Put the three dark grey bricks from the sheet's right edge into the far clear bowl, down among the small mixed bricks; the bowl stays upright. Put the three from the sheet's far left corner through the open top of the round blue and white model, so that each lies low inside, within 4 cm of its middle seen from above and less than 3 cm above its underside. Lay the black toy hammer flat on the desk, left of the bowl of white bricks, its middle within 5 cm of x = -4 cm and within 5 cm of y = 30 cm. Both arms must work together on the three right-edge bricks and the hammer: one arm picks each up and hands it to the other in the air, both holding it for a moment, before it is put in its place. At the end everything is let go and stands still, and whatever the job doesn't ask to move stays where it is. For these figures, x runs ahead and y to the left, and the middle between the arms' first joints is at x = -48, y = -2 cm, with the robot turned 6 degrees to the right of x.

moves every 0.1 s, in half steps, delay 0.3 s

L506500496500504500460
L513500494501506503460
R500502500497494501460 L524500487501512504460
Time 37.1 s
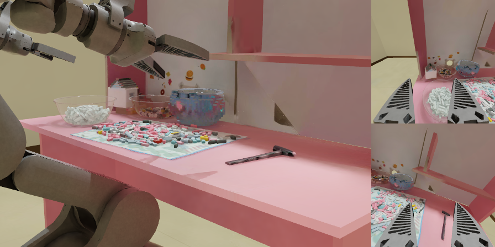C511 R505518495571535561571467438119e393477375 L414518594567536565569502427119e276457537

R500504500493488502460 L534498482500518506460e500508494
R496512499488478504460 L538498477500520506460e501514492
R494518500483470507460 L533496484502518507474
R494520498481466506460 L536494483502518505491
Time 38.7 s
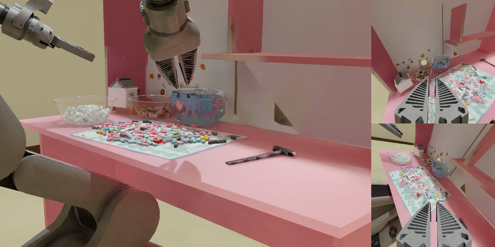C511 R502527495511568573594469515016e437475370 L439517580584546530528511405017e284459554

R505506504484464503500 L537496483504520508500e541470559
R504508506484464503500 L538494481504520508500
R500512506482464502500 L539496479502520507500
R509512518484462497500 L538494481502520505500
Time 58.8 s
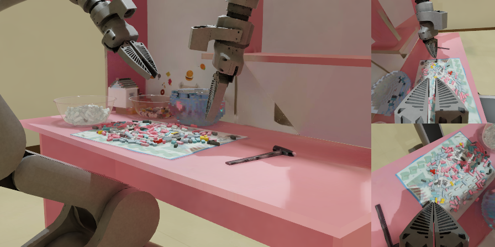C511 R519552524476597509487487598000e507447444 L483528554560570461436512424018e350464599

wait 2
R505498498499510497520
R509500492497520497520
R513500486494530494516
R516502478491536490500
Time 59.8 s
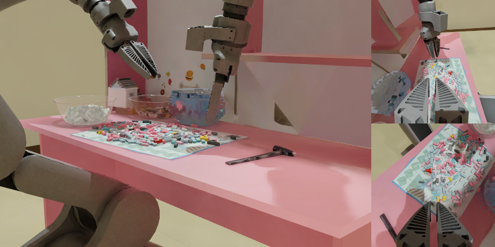C511 R519553522482598510511492599018e507444438 L483528554560570461436512424018e350464599

R513520487491540490500e501484503
R511520487492536491500e501486509
R510508495494522492500
R506508494496518494500
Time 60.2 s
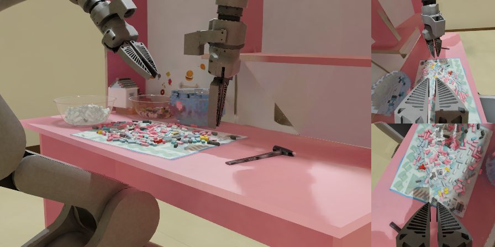C511 R522555519490599507538497592018e506442436 L483528554560570461436512424018e350464599

R506510494496518494500
R506512494496518494500
R502512494495518496500
R502512494495516496500
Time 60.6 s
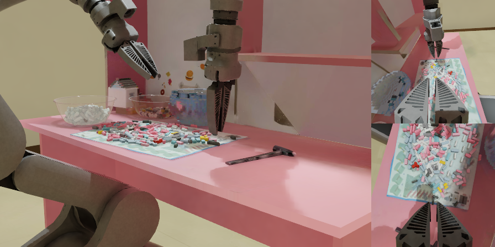C511 R523558517495600505554499584018e506441437 L483528554560570461436512424018e350464599

R503512497496516494500
R501512496497514497500
R499508497499508497500
R500504500
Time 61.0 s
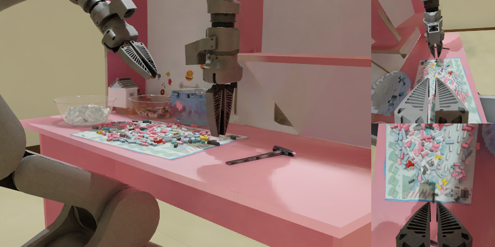C511 R524559516499600502564499577018e507441439 L483528554560570461436512424018e350464599

hold
hold
hold
R499512504
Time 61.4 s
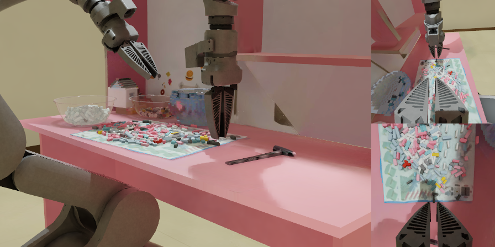C511 R524560515501600500568499574018e507441441 L483528554560570461436512424018e350464599

R498524506
R497524501
R498520499
R500512500
R499508502
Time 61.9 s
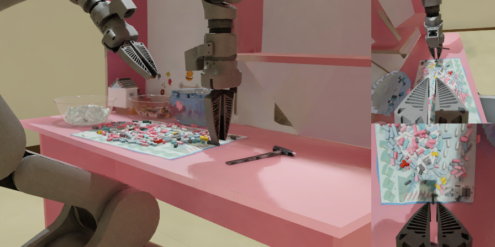C511 R524563516501600501568499574018e507443441 L483528554560570461436512424018e350464599

R499504504499500502491
R499502504499500502490
R497502501500498500494
hold
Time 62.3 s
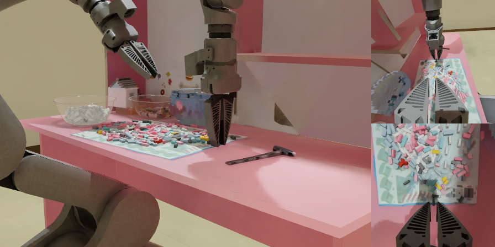C511 R524565516501600500568499573016e507444442 L483528554560570461436512424018e350464599

hold
R503502499
hold
hold
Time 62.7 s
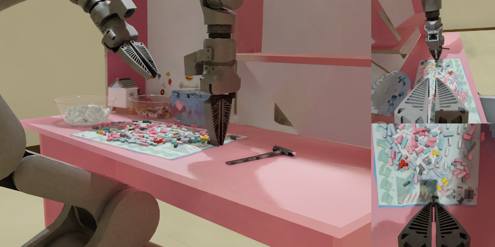C511 R524565516500600500568500574006e507444442 L483528554560570461436512424018e350464599

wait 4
R501494498500500500493
R501486498500500500493
R500480500
R504478501
R504484501
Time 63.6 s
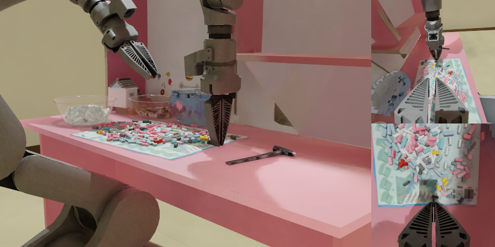C511 R524565516500600500568499574004e507444442 L483528554560570461436512424018e350464599

R504490501
R503494499
R503494499
R503496499
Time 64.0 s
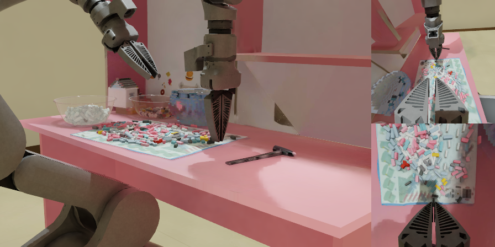C511 R524563516500600501567499574004e507443441 L483528554560570461436512424018e350464599

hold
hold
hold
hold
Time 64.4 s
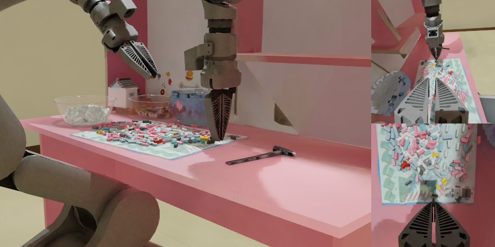C511 R524562516500600501567499574004e507442441 L483528554560570461436512424018e350464599

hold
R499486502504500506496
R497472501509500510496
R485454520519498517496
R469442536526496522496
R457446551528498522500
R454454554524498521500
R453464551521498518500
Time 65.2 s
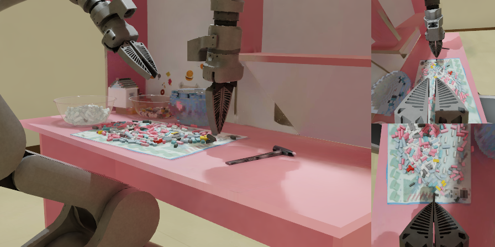C511 R522557517492599508567499575000e506442435 L483528554560570461436512424018e350464599

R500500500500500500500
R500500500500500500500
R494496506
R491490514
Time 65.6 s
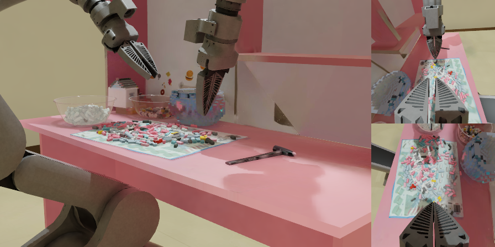C511 R515549525481596522566496575000e505442430 L483528554560570461436512424018e350464599

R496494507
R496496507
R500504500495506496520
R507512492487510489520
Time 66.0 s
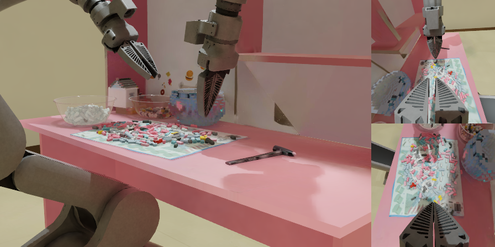C511 R515549525481596521566496575000e505442431 L483528554560570461436512424018e350464599

R515520482478516484516
R516524478476518483500
R510520482483512488500
R505520487489508490500
R505522487490506492500
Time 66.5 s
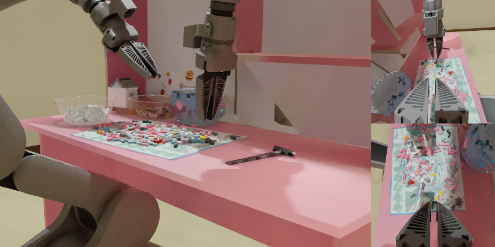C511 R518552522490599512572498570018e506441435 L483528554560570461436512424018e350464599

R501522485489506494500
R502520488491506497500
R501514492494504498500
R499512496
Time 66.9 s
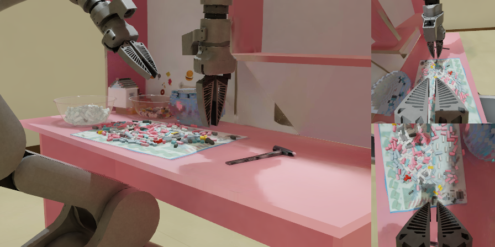C511 R520555520498600504576499566018e507440441 L483528554560570461436512424018e350464599

R499514497
R497516497
R499516497
R498514499
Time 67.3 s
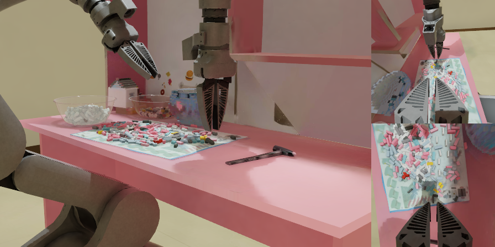C511 R521557519500600501577499564018e507440443 L483528554560570461436512424018e350464599

R498510499
R496506499
R498506499
R498506499
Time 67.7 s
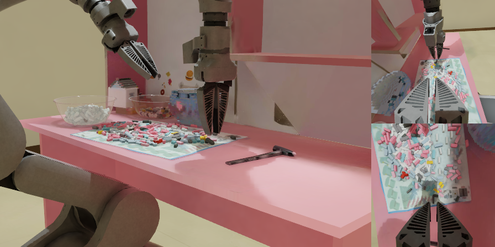C511 R521559518500600501577499564018e507441443 L483528554560570461436512424018e350464599

R498504499
hold
hold
R501516498
R504528495498498499500
